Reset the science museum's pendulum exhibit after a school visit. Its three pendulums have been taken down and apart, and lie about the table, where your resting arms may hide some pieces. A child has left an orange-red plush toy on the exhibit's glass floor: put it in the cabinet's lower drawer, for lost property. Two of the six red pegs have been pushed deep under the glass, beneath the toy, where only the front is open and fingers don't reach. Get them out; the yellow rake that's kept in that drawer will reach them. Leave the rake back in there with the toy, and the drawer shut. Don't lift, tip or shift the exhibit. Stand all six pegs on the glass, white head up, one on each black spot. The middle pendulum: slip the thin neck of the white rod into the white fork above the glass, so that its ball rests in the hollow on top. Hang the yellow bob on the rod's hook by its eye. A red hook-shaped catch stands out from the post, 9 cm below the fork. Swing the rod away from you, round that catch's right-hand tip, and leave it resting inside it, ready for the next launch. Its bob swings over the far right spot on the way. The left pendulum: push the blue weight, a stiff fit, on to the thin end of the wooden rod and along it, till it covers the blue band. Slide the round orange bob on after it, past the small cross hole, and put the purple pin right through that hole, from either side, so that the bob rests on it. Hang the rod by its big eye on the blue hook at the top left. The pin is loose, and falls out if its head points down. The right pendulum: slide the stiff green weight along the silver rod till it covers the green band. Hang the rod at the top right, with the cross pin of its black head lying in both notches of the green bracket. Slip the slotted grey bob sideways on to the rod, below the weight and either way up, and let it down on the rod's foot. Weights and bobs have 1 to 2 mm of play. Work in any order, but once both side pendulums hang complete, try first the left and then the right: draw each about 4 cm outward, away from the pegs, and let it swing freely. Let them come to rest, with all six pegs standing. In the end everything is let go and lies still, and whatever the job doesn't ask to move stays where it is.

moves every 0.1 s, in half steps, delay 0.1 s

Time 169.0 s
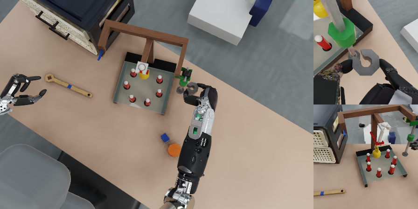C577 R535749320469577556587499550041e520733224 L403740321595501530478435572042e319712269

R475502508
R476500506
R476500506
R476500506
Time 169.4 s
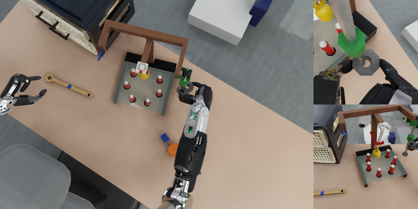C577 R530749321469577556587499550041e518734225 L403740321595501530478435572042e319712269

R476502506
R476500506
R475500507
R475500507
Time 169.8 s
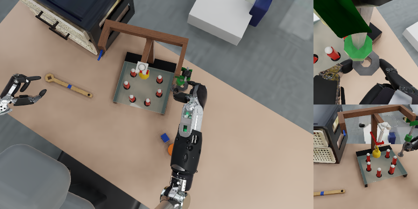C577 R525749323469577556587499550041e517736226 L403740321595501530478435572042e319712269

R496506502
R515510496
R519518494
R512522497
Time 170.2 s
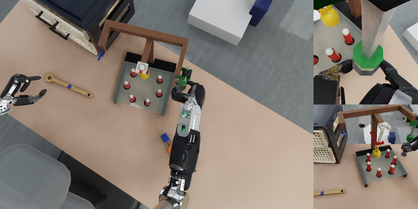C577 R525751323469577556586498550041e516736226 L403740321595501530478435572042e319712269

R506526498e486514502
R502528499e482516503
R500524500
R500516500
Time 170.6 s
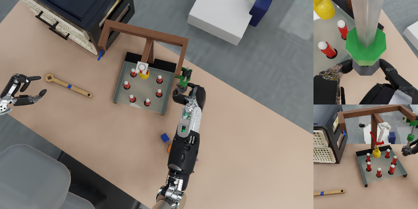C577 R526756323469577556586499550041e514738226 L403740321595501530478435572042e319712269

R500508500
hold
hold
hold
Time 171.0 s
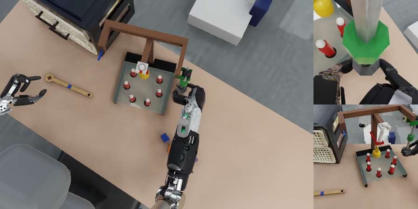C577 R526757323469577555587499550041e513739226 L403740321595501530478435572042e319712269

R500500500500500500523
R500500500500500500523
R500500500500500500518
R500500500500500500505
hold
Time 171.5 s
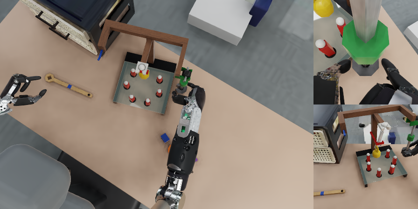C577 R526757323469577556587499550053e513739226 L403740321595501530478435572042e319712269

hold
R504494494 L500508504495500513486
R506486489 L501514508491500524486
R513472479 L501516513488504533493
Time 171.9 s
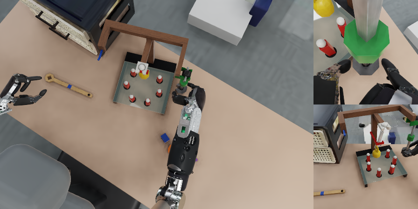C577 R526757322469577555587499550053e514739225 L403742322595508530482436574037e319710269

R515464474 L502522514485504541500e496474511
R519460459502502499500 L503522516485504546500e499474513
R521460447504502498500 L503522516483504546500
R523466436507502495500 L505520517484506548500
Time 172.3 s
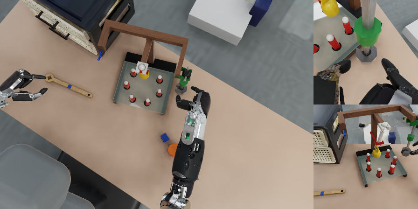C577 R530749315470577556587498549053e517739218 L403747325588540525503443582033e319705272

R521472428510504493500 L505520517484506548500
R522474423511504495500 L503520518486504548500
R522474423511504495500 L502522519486504548500
R519476429509504496500 L504524520484504548500
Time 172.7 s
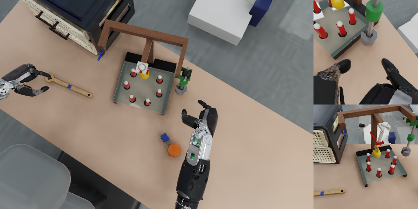C577 R534743300474573563588491547053e520740204 L404753328568572514525460588033e322700279

R517478434508502494500 L505522522484504548500
R514482446507502495500 L506522519484504544500
R512486456506502498500 L506522519486504543500
R508488468 L505518517489502535500
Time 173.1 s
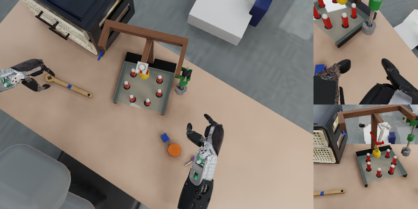C577 R538739288478570568589485544053e519741193 L404758331538593501538483591033e328700286

R505492476502500499500 L506512515492502527500
R503494481504500498500 L503512512492502523500
R504494483 L503508512494502518500
R501496491 L501504508498500510500
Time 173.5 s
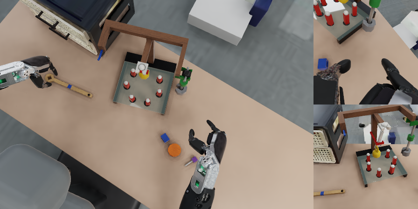C577 R539738283479569569589483543053e518742188 L404761333519598494541498591033e334701292

hold
hold
hold
L503518501
L504534500
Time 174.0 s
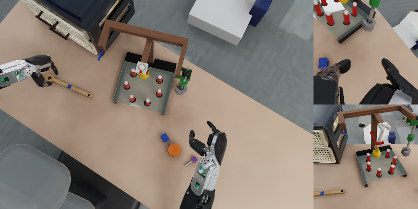C577 R539737282479569569589483543053e518742187 L405762334516599494541499591033e336701293

L506542498
L504542498
L503532497
L501522497
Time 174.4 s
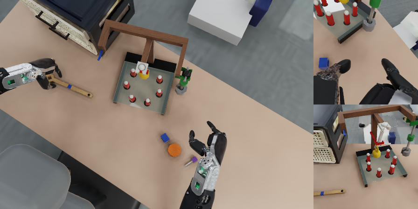C577 R539737282479569569589483543053e518741187 L406770334516599494541499591033e338705294

L500510500
L500504500
hold
hold
